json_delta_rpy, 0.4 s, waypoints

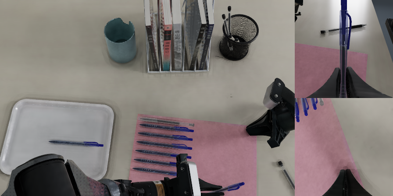R 288 -240 14, -5 70 -72, 80 -40 -45, 0. L 132 -134 52, 12 -91 -39, -99 -12 -2, 7. Camera 3 -4 853, 40 2 -92, 1 -100 -2

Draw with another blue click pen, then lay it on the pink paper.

{"right": {"position": {"x": -0.1, "y": -3.3, "z": -3.9}, "rotation": {"roll": -1.2, "pitch": -0.6, "yaw": 0.1}}, "left": {"position": {"x": 50.0, "y": 0.4, "z": -10.0}, "rotation": {"roll": 1.2, "pitch": 0.8, "yaw": 2.4}, "grip": 0.00}}
